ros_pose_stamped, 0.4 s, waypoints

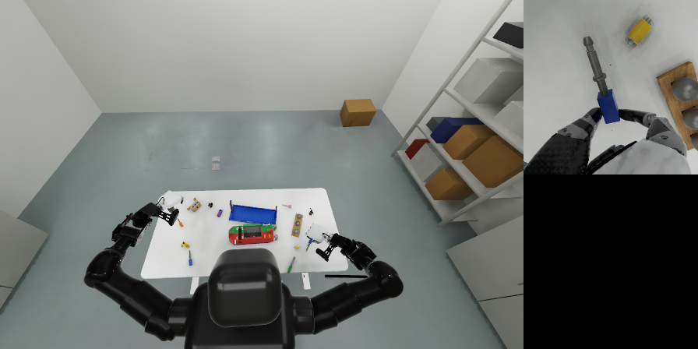R 361 -354 50, 4 5 -100, 73 68 7, 16, tips -1 128 192, -1 166 211, -15 121 160, -37 126 155, -59 132 151. L 512 374 185, 18 -9 -98, 89 -41 20, 30, tips 5 104 200, 7 168 213, 18 115 159, 40 119 155, 62 123 151. Camera -51 -45 1141, 63 -3 -77, -3 -100 2
right_pose: {position: {x: 0.3607, y: -0.3540, z: 0.0497}, orientation: {x: 0.400, y: 0.916, z: 0.034, w: 0.009}}
right_gripper: {position: 0.0155}
right_thumb: {thumb_x: -0.0006, thumb_y: 0.1283, thumb_z: 0.1915}
right_index: {index_x: -0.0007, index_y: 0.1660, index_z: 0.2108}
right_middle: {middle_x: -0.0155, middle_y: 0.1206, middle_z: 0.1595}
right_ring: {ring_x: -0.0370, ring_y: 0.1263, ring_z: 0.1545}
right_little: {little_x: -0.0585, little_y: 0.1324, little_z: 0.1506}
left_pose: {position: {x: 0.5116, y: 0.3736, z: 0.1847}, orientation: {x: 0.838, y: 0.535, z: 0.053, w: 0.087}}
left_gripper: {position: 0.0302}
left_thumb: {thumb_x: 0.0055, thumb_y: 0.1036, thumb_z: 0.2000}
left_index: {index_x: 0.0070, index_y: 0.1680, index_z: 0.2128}
left_middle: {middle_x: 0.0183, middle_y: 0.1147, middle_z: 0.1592}
left_ring: {ring_x: 0.0405, ring_y: 0.1193, ring_z: 0.1551}
left_little: {little_x: 0.0623, little_y: 0.1232, little_z: 0.1511}

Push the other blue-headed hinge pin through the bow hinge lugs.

right_pose: {position: {x: 0.3926, y: -0.2848, z: 0.0797}, orientation: {x: 0.621, y: 0.778, z: 0.039, w: -0.086}}
right_gripper: {position: 0.0000}
right_thumb: {thumb_x: -0.0006, thumb_y: 0.1282, thumb_z: 0.1916}
left_pose: {position: {x: 0.5117, y: 0.3740, z: 0.1857}, orientation: {x: 0.839, y: 0.535, z: 0.053, w: 0.087}}
left_gripper: {position: 0.0344}
left_thumb: {thumb_x: 0.0056, thumb_y: 0.1050, thumb_z: 0.2000}
left_index: {index_x: 0.0071, index_y: 0.1665, index_z: 0.2128}
